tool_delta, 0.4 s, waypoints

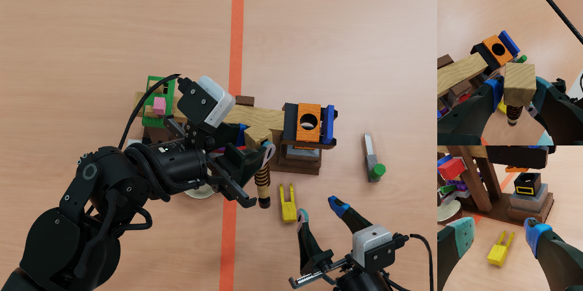R 136 828 158, -42 16 89, 90 23 38, 43. L 48 704 215, 80 47 37, 57 -42 -71, 23. Camera 914, 0 96 29, 100 0 0

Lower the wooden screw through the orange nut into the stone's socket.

R485584498471475491501 L578527521496513541477
